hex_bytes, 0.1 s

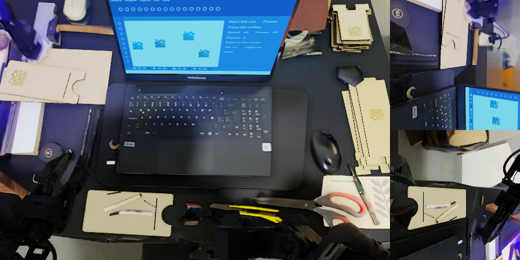R -63 644 -36, -80 60 5, 5 -1 100, 34. L -312 637 119, 9 49 87, 99 0 -11, 29. Camera 716, -5 96 27, 100 6 0

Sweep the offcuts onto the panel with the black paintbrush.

802808800800800800A347FA8007F98007FD80BAF0
